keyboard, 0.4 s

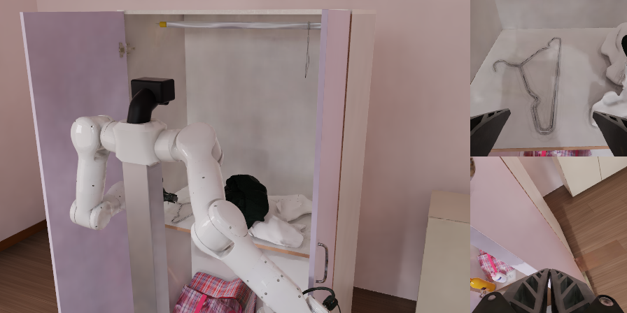R 241 853 1141, 28 57 77, 69 44 -58, 0. L -303 803 1956, 39 53 75, 89 1 -46, 77. Camera 944, 0 29 96, 100 0 0

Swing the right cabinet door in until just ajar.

R> d18 w35 i3 q2
